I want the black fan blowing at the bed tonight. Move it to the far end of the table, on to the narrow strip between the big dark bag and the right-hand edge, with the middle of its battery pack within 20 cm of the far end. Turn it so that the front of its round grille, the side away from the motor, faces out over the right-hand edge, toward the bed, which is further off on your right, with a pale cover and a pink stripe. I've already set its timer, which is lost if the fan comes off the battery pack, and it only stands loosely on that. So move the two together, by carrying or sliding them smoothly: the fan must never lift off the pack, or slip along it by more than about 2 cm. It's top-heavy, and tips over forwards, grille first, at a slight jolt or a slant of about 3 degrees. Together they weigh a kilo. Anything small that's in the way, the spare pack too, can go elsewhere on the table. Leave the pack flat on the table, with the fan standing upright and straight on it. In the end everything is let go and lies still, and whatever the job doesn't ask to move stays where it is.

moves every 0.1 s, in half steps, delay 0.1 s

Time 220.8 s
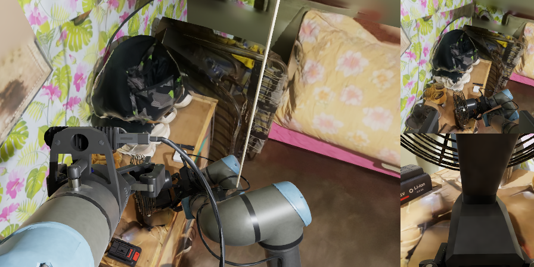C558 R461822374413542475473501596070 L468626317501570571600500498087

R500500500502500500514
R500500500502500500511
R500500500500500500511
hold
hold
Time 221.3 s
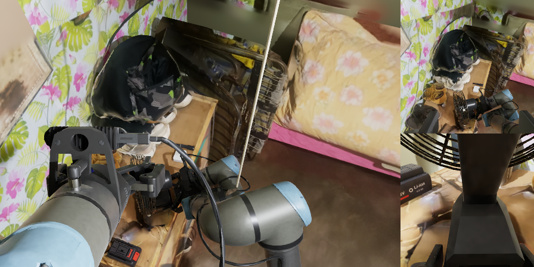C558 R461822374413542475473501596080 L468626317501570571600500498087

hold
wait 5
R511502504
R523504508
R531504509
R521502506
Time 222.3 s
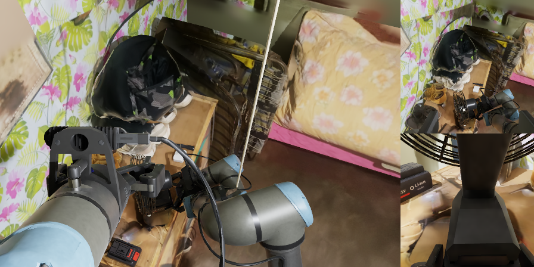C558 R464823375413542475473500596080 L468626317501570571600500498087

R521502506
R525504508
R521502508500502502500
R509500508
R499500508
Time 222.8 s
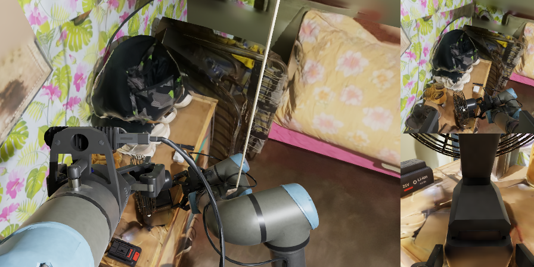C558 R468822377412541476474500596080 L468626317501570571600500498087

R498504510
R500504512
R501504518500504500500
R502504525500508500500
R501504529500510500500
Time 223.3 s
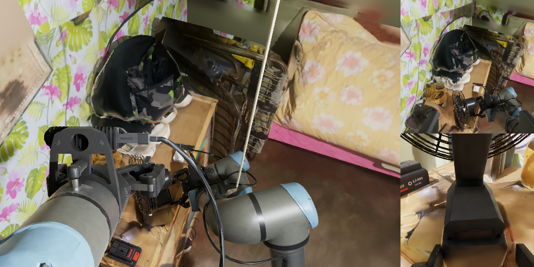C558 R468822380411541478476500597081 L468626317501570571600500498087

R501504529498510502500
R499504528498510502500
R497504528498510502500
R495504528500508502500
R495504528500508502500
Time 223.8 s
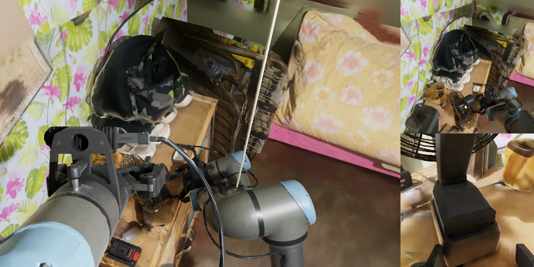C558 R468822387410540484483500599081 L468626317501570571600500498087

R494504525500510502500
R494504523498510502500
R492504521498508502495
R492504521500506502495
R494504513500504500495
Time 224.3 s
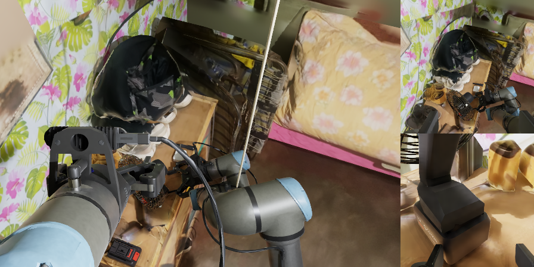C558 R467822392408538490489500599076 L468626317501570571600500498087

R492504511500504500500
R490504510
R490504510
R492506509498502500493
R492506509498504500493
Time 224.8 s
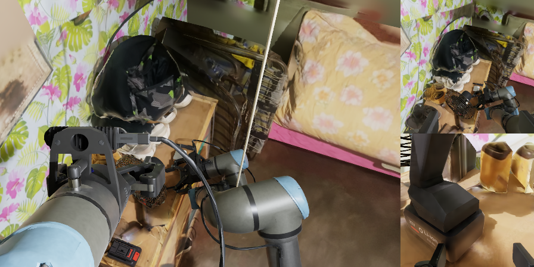C558 R465822395408538492491500600075 L468626317501570571600500498087

R490504510500504502494
R491504507
R491504505
R491504503498502500500
R491504505
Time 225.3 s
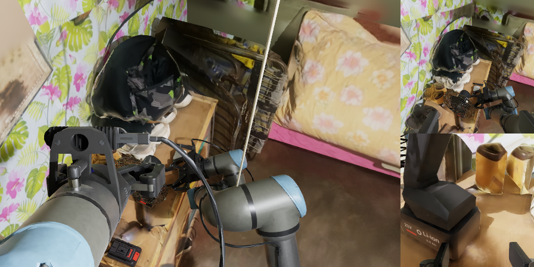C558 R463822397407537494494500600069 L468626317501570571600500498087

R493506505
R493506505
R496506501
R496506501500502500493
R496506501500502500493
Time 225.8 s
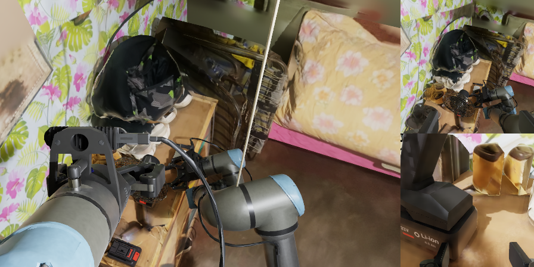C558 R462822398407537495494500600068 L468626317501570571600500498087

R494506501498502500494
R494504501
R494504501
R494506501
R494506501
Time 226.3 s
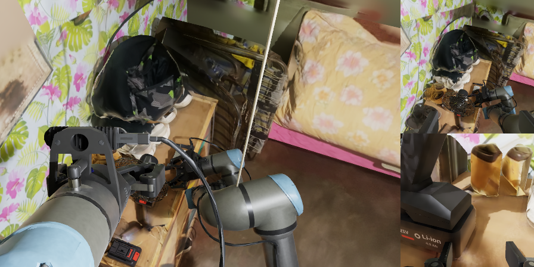C558 R461822398407537496495500600062 L468626317501570571600500498087

R496506501500502500500
R496504501
R496504501
R494506501
R494506501
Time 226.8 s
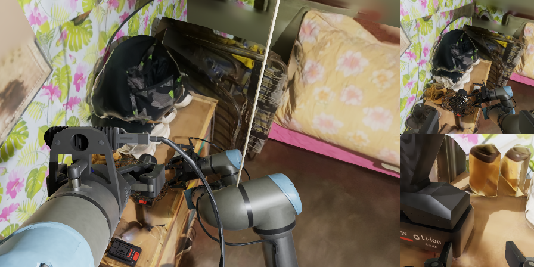C558 R460822399407536497496500600062 L468626317501570571600500498087

R496506501
R498504500
R498504500
R498504498
R498504498
R500504498
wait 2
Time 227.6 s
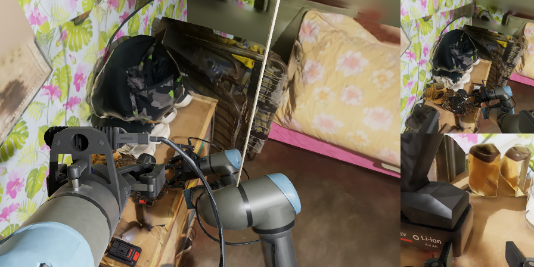C558 R460823399407537496496500600062 L468626317501570571600500498087

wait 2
R496500501500502500500
R494500501
R485500504500504500494
R483500505500502500494
R476500510500500502495
